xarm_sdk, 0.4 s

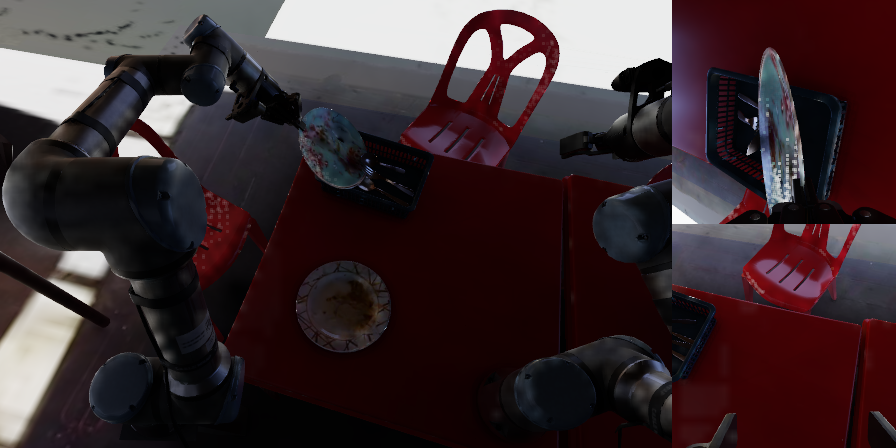R 378 -447 412, 46 -2 -89, -2 -100 1, 87. L 617 100 220, -8 -61 -79, 17 77 -61, 3. Camera -103 -2 997, 49 1 -87, 1 -100 0
right.set_servo_cartesian([378.0, -447.2, 412.0, 179.5, -27.6, -1.0])
right.set_gripper_position(848)
left.set_servo_cartesian([617.3, 100.3, 219.7, -142.1, 2.4, 169.4])
left.set_gripper_position(31)

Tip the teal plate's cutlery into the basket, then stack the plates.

left.set_servo_cartesian([616.9, 95.1, 267.3, -157.0, 3.9, 168.5])
left.set_gripper_position(1)
